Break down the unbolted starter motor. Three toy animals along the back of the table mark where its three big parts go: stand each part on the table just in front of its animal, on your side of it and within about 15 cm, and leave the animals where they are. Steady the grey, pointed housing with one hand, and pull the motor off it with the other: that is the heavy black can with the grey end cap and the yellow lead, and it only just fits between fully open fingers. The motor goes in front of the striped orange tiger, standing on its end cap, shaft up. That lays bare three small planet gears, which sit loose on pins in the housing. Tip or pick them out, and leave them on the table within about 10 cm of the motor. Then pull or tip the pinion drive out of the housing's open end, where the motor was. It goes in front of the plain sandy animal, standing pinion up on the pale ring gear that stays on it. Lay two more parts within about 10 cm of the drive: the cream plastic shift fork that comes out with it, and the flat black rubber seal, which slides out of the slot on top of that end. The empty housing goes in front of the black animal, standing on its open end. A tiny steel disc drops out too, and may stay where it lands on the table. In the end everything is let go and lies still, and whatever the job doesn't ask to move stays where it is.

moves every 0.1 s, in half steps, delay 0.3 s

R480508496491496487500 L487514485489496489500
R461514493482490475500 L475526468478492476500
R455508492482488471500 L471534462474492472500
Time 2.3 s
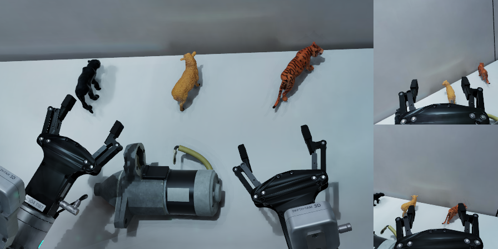C561 R500641315477493597597496523071e530651172 L441637328549489586586519453071e370651200

R455510492482488471500 L471532464474492472500
R455510492482486471500 L471530466476490472500
R459510493482486471500 L475532466476488472500
R461508495482486471500 L477532470474488472500
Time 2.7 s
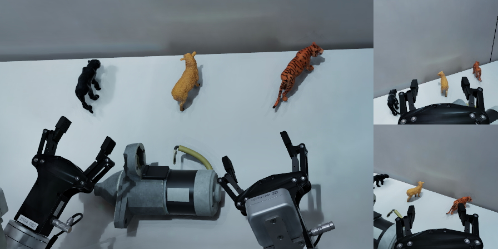C561 R493645313471510595594483530071e534650174 L437642322544495590590497456071e371653192

R461508495482486473500 L478528472474490472500
R466508497482486473500 L478526474476490472500
R466510497482484471500 L478528476476488472500
R480500502491490483500e511484539 L489518485487492483500e504500482
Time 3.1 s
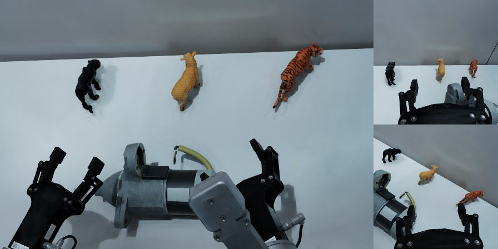C561 R485649311466532589585470543071e539647182 L432648316536504593590471466071e374655182

R484502503491492485500 L489514487487492483500
R490510499491494489500e508486529 L495512490489496489500e494498495
R484504501491492483500 L491514489487494485500
R490508499491494487500e507484532 L493510491489496489500e494498495
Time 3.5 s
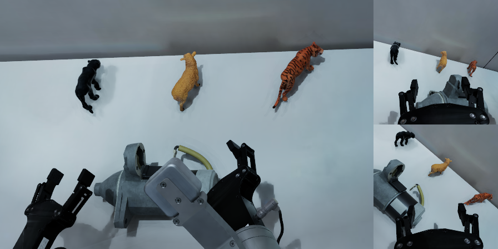C561 R479652310465547581575463554071e542643192 L428653312531512594585452478071e378655175

R484502503491490485500 L491514489487494483500
R492510501491494487500e507480532 L495510492489496489500e494498497
R488504503491492483500 L493516491485492485500
R492510499491494487500e505480532 L498508494491494489500e494498499
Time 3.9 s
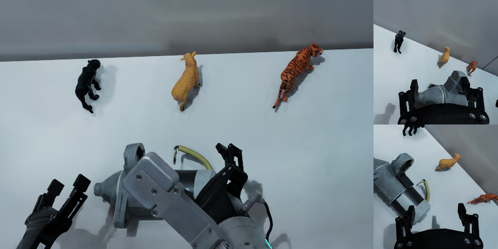C561 R476654310465557575568461562071e543639199 L427655310529517594580441486071e378655174

R488502505491490485500 L495512492487492483500
R492510501491494489500e503476532 L498510494489496489500e494498499
R493504507491492483500 L493510493489494485500
R494510499491492487500e501474532 L496510494491496489500e494498500
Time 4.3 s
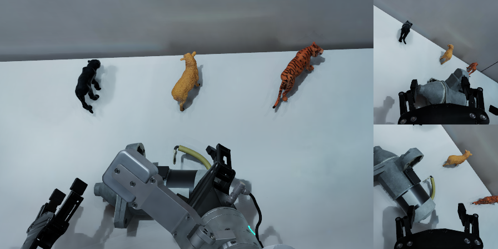C561 R473656309467566568560459569071e544635207 L425658308527523594574433496071e378655173

R493502507491490485500 L496512494487492483500
R492510501491494489500e497474530 L498510496489494489500e496500504
R493502509491492485500 L496508496487492485500
R494508500491492489500e495472531 L498506496491494489500e492500505
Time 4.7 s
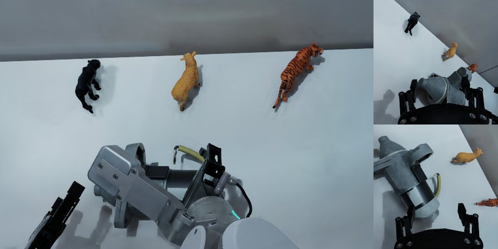C561 R471658309470574560552459575071e544629214 L424661307525529592566425505071e378655172

R493504507491490485500 L498506498489492483500
R494510500491494489500e493470531 L500508498489496489500e495500508
R493504509491492483500 L498506500489492485500
R496508500491492487500e488468529 L498504500491494489468e495500508
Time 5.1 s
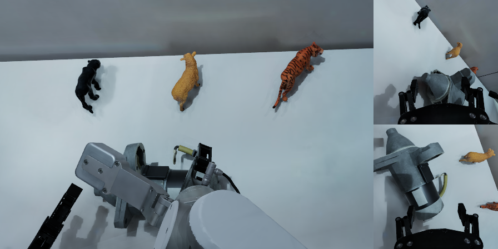C561 R469660309474581552543461581071e543622221 L424663306524535591557420516071e378655173

R495504508491490485500 L498506502489492485468
R496510502491494489500e486470525 L500504502491494489479e495500512
R495504508491490485500 L500506502487492483495
R498508502491492489500e484470523 L500506500491494489500e495500510
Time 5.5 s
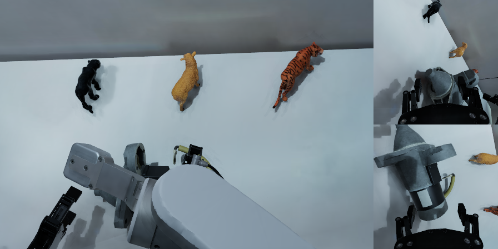C561 R468663309479587544534464587071e541615228 L423666305523540589548416526052e378655174

R495504508489490485500 L500506504489490485500
R498510502489492489500e480472522 L502508502491496489500e495500514
R497504510491490487500 L500506506489492485500
R500508504491494489500 L500508504489494489500
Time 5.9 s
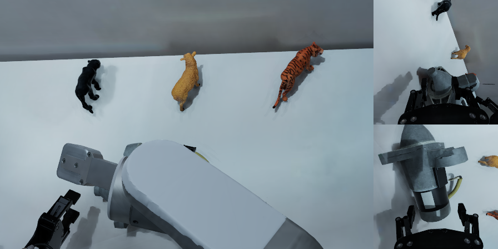C561 R466665308484592535525469592071e537608234 L423667305522546586537414536040e378655176

R499498506e491484509 L502500504e487498511
R500506504493494491500 L498506504493494491500
R502506502493494493500e483480511 L500506502493496493500e491498513
R499504506495494490500 L502504504493494491500
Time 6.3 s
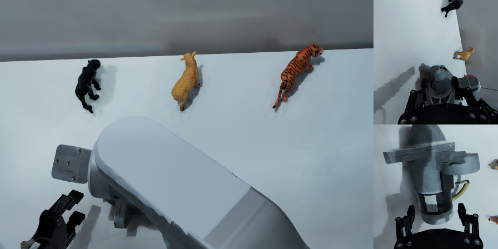C561 R465666309489595528518474595071e531602239 L424669306523550584528414543040e380656178

R500512504489490487500 L502508506489492487500
R498504504493492491500 L504504506491494491500
R502498506e493482507 L498498504e485498513
R502500504e500484504 L502504504493496491500e489498515
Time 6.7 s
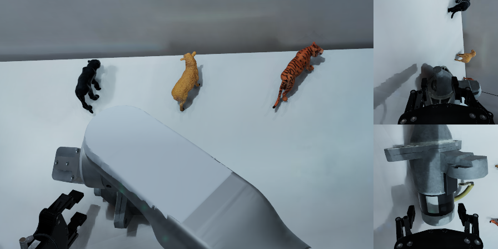C561 R465669309494597522511479597071e528598241 L424671306523553581520415549040e378656180

R504498504e500490502 L502504504495496492500e487498515
R502498502 L501504508491494491500
Re500496500 L502504504493496493500e493498517
L503502508493494491500
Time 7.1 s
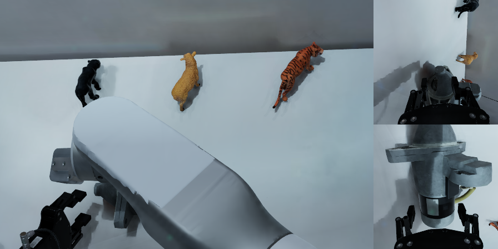C561 R465669309497598520509480598071e525595242 L424671307524556580513417554040e378656183

L504504504494496495500
L500498504
hold
hold
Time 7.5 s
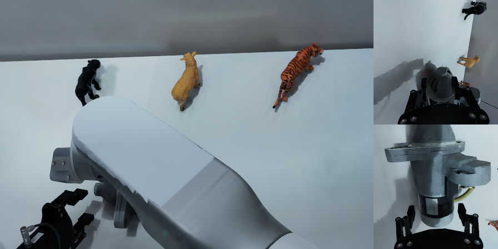C561 R465669309497598520509480598071e525595243 L425673307524559577506420559040e377656185

hold
R502508502 L503504510504500500500
R504518506 L505506518508498499500
R506526503 L508510519
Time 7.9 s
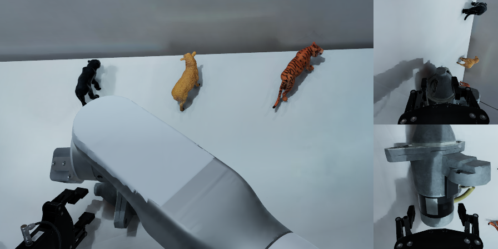C561 R465669309497598520509480598071e525595243 L425673307524559577505420560040e378656186

R504528502 L510512519504500498500
R500528504 L510510521
R500530504e490504503 L507514517
R500530504e490504503 L510510519
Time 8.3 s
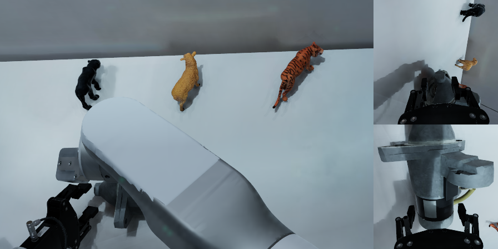C561 R466672311497598521509480598071e524596242 L426674311524556580504418556040e379656187

R502526506 L510512519
R500516502500498500460 L507506511500500500460e493498517
R500508498500498500460 L504502504500500500460e489498509
R500504500500500500460 L502498500500502502474
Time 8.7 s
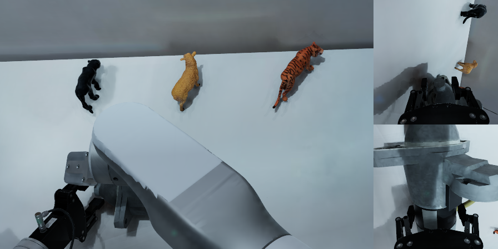C561 R466677312496598521509480598071e523597243 L427677315524555580504417556040e381656189

R502504500500500500460 L502498502500502500480
R502504500500500500460 L502498502500500500480
L502498500502500500480
hold
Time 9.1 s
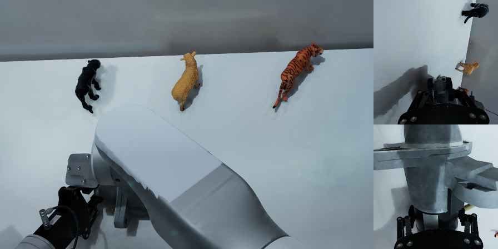C561 R465678312496598520508480598068e522598243 L428677315524555580504417556021e380656191

hold
hold
hold
R508496501 L508492503
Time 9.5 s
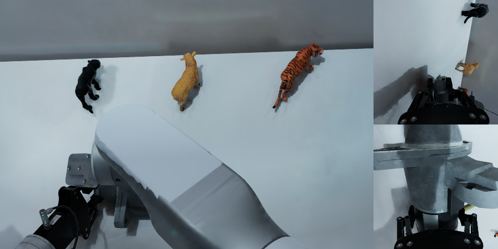C561 R465678312496598521508480598068e522598242 L427677316524555580504417556021e380656191

R516488505502502500490 L517484507502502500490
R516490503e512492499 L515484507e493496515
R527488512506502500490 L527484514506502500490
R542486519508502499490 L542482523510502499490
R558486523510504499490 L558482527512504497490
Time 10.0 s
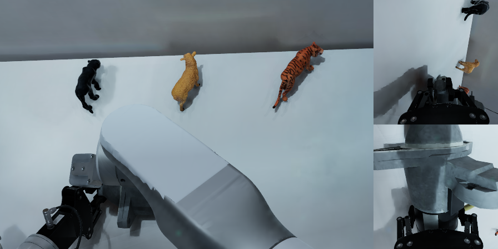C561 R467678311496598520508480598068e524598242 L429677315524556579505417556021e380656192

R534486517508504499490e523496492 L534484521510502497490e500496526
R536486519508504499490 L536484523510502497490
R548486524512504499490 L549482530512502499490
R538488519508504501490e525498490 L538484523508502499490e508494529
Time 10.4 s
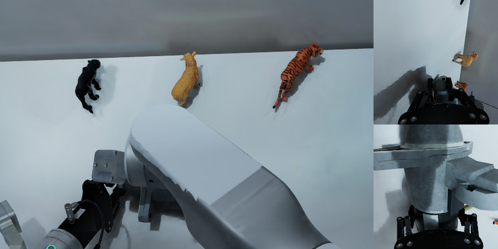C561 R476678314498597524510476597068e530597240 L438677318527552581506415553021e383656195

R536488519508504501490 L538484523510502499490
R542488523512502501490 L543486529512502499490
R552490522510504499490 L552490526510502497490
R536496519508504499490 L536494523508502497490
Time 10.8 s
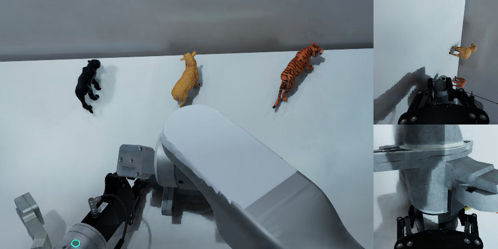C561 R484678316499596529512471595068e535598238 L446677321529548583506413549021e384655200

R523504514506502500490 L524500518508502499490e498492524
R519502508 L511498511e488492521
R520502500 L504498504
R526500496
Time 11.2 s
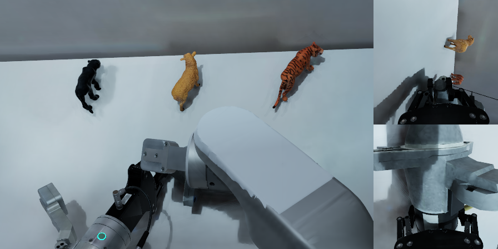C561 R492678319500594534513466593068e540598236 L454677325530543585506410543021e388654203

R534500495
R542500497 L494496504
R552502496 L491496507e485494513
R558498497502508500490 L487498507e483494515
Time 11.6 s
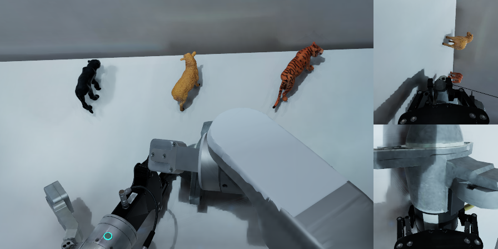C561 R494678319499594535512465593068e542598234 L457677326532542585507409542021e387653206

R562496499504510502490 L481496512
R556488501507514509490 L483488511503494510490
R526482498509512517490 L504480502503498518490
R512472501514512523490 L514474497504502520490
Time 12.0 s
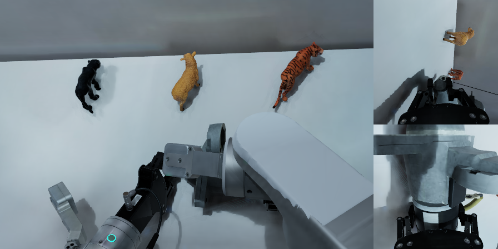C561 R501678318498593536513465593068e547598231 L457677325532542585507410542021e386653207

R512466505518514525490 L516474497504502522490e493484537
R511460507518516525490 L516474499504502522490e495482539
R511460507518516527490 L516474499504502522490
R505468508513508515490 L512484499503502512490
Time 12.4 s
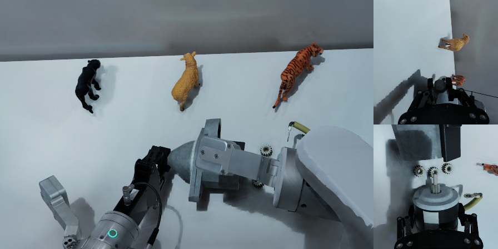C561 R508677317491590542527461588068e555601223 L456674326524544586517410541021e385651211

R503480508506502503490 L508492499
R495482510 L504496500
R495480512 L502496500
R495480512 L502496500
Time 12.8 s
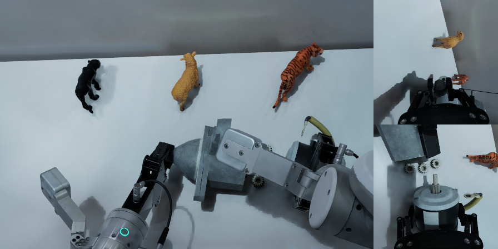C561 R510673316484585550539459582068e561604216 L458670326520545587528412539021e385649216

R495480512 L504496500
R497484510 L504496500
R497488508
R498492504
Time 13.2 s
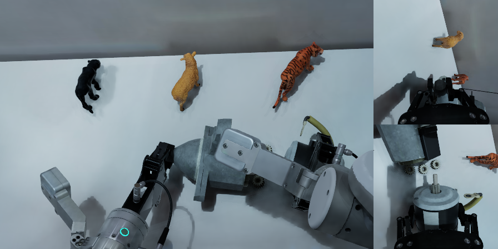C561 R510673317484585551539459582068e561604216 L458670326520545587528412539021e385649216

R500496502
hold
hold
hold
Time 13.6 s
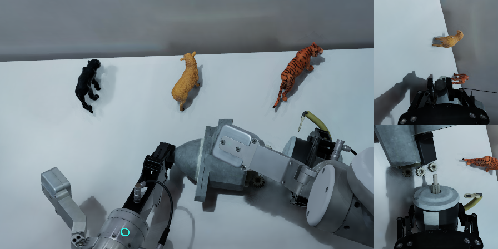C561 R509671317483584552539458582068e561604216 L458670326520545587528412539021e385649216

R499496508507508511490 L494510502499500488490
R497496516514514523490 L488522503496500476490
R499504512514516527490 L476530504496498476490
R499510506512518527490 L474528506496500478490
R497506508514516529490 L473520510499506486490
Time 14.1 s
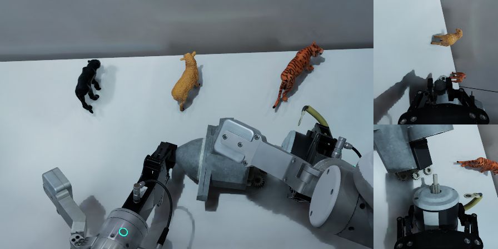C561 R509669320480580556545456578068e561605214 L459671326524544586523411539021e384650215

R495504508514516529490 L467512517501508494490
R497506508514516527490 L462506523502510498490
R493506509514516527490 L462506525502514500490
R493506511514516529490 L456504532504516500490
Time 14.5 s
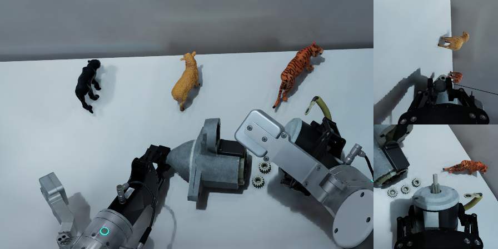C561 R509669324473568569563458566068e562612208 L455675327533541585512409540021e381651211

R493506511514516529490 L453502536504516500490
R493508511514516529490 L451502540504516500490
R493506511514516529490 L453502544504518500490
R493506511514516529490 L453502544504516500490
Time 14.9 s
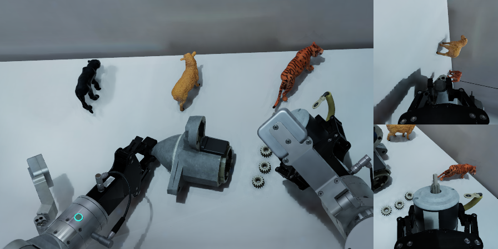C561 R509668327471553580578465552068e561618204 L449676332544539581516408536021e374648213

R491506513516514529490 L453500544504514500490
R491508513516514529490 L455500544504514498490
R491508511514516529490 L457500544504514498490
R493508511514516527490 L459500540502510498490
